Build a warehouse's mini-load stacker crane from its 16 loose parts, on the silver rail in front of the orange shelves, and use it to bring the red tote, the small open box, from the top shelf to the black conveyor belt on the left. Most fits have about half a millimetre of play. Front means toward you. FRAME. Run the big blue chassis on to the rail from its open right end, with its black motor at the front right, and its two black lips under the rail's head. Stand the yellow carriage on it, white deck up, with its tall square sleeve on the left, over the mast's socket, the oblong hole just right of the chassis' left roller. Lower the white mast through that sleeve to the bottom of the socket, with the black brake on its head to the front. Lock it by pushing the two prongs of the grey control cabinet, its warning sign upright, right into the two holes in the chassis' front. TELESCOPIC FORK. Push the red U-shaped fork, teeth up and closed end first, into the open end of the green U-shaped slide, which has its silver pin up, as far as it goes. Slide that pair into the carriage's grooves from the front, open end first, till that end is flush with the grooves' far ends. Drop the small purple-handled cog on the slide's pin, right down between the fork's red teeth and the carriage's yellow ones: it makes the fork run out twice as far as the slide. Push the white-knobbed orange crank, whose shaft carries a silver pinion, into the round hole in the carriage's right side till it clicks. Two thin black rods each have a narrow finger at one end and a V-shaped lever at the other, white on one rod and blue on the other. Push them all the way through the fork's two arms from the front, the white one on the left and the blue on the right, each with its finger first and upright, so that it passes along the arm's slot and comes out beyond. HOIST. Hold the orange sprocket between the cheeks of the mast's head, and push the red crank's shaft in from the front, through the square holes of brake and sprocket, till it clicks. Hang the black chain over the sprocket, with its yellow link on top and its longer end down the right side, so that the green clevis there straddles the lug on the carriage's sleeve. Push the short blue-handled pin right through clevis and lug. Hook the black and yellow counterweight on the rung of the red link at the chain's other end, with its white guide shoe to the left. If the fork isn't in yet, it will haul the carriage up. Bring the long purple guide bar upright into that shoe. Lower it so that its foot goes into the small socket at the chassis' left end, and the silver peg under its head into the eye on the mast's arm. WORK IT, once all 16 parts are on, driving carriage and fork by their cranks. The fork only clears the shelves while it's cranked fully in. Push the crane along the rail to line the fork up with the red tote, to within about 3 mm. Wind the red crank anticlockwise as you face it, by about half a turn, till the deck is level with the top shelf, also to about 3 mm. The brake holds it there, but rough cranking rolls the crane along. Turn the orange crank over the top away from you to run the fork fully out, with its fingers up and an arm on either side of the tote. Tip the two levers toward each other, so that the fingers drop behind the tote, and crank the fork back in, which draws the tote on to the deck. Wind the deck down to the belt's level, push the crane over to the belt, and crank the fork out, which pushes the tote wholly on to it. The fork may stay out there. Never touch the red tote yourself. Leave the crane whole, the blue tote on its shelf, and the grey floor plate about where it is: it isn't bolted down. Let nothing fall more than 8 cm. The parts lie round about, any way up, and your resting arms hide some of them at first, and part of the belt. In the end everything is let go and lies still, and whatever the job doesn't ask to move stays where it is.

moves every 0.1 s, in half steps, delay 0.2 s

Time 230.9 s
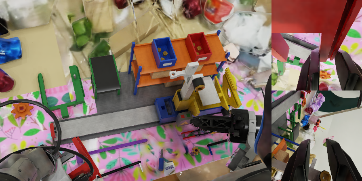C563 R543639305404523516473408471021e620599297 L477667291504596527420519442019e471589248

R496492501 L534488512493496478490
R496492501 L535488515494496476490
R496492501 L533488514495496479490
R496492501 L533488514493494478490
R496492501 L535486515493494478490
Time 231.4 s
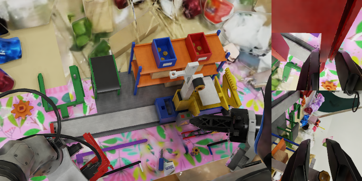C563 R543639305404523516473408471021e620599297 L483666292517596520426526438019e471590251

R496494501 L537486516494494476490
R496494499 L535486515495496479490
L535486515495496479490
L537486516496496477490
L539484516494494476490
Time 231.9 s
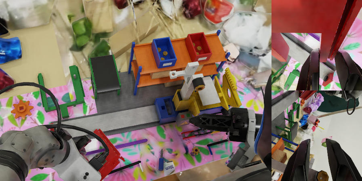C563 R542638305404523516473408470021e620599297 L490666293531594514433532433019e471592254

L534484517495494479490
L534484517495494479490
L537484516494496476490
L539484516494496475490
L535484515494496476490
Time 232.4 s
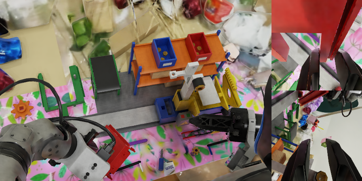C563 R542638305404522516474408470021e620599297 L497664295544589510441537428019e471594257

L533484514493494478490
L536484513493494478490
L538484514494494476490
L536484513494496476490
L536486513494496476490
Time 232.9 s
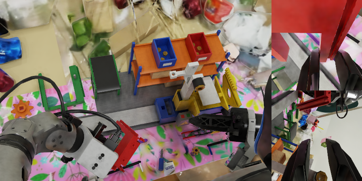C563 R542638305404522516474408470021e620599297 L504663296557582506450540423019e472597261

L536484513494494476490
L538484512494494476490
L536484513494494476490
L536484513494494476490
L536482513494494476490
